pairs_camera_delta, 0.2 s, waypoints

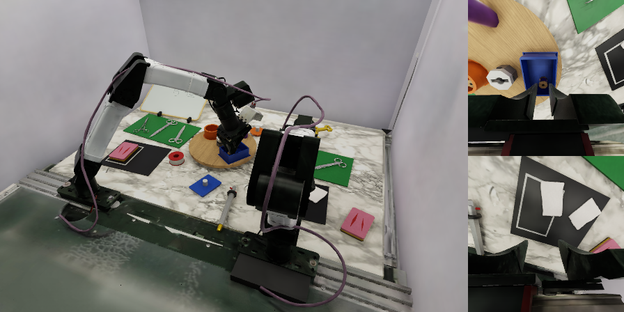R 159 110 881, -1 48 88, 100 -3 3, 72. L -9 -26 1060, 31 63 71, 55 50 -67, 29. Camera 673, 0 -80 -59

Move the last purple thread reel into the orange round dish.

R: position x=+0 y=+0 z=+0 rotation rx=+0.1 ry=+0.0 rz=-0.1 grip=+1 | L: position x=-1 y=+8 z=+8 rotation rx=-0.8 ry=-1.0 rz=+0.6 grip=-1
